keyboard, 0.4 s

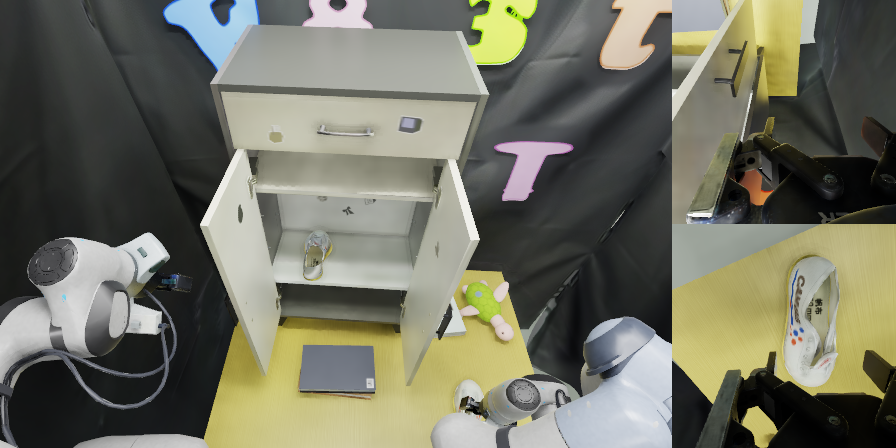R 450 1210 346, 4 99 14, -92 -2 39, 88. L -388 701 480, 3 88 48, -100 0 5, 87. Camera 1354, 0 72 70, 100 0 0

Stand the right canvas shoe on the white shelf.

R> a4 f45 i2
